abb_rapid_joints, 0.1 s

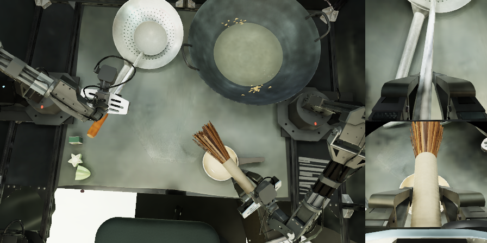R joints 72 23 14 -52 95 137, -247 -208 119, 67 60 -44, 67 -74 0, 33. L joints -27 -11 41 31 72 -115, -13 215 107, 47 -9 -88, -21 -98 -1, 13. Camera -284 -27 1012, 22 1 -98, 6 -100 1
T_ROB_R: MoveAbsJ [71.5,23.2,14.2,-51.8,95.5,136.9], vmax, fine, tool0;
T_ROB_R: g_MoveTo 33.3;
T_ROB_L: MoveAbsJ [-27.3,-10.6,41.1,30.8,71.6,-115.3], vmax, fine, tool0;
T_ROB_L: g_MoveTo 13.0;

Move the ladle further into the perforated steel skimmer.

T_ROB_R: g_MoveTo 0.0;
T_ROB_L: MoveAbsJ [-27.8,-12.8,43.1,32.0,69.2,-111.0], vmax, fine, tool0;
T_ROB_L: g_MoveTo 0.0;
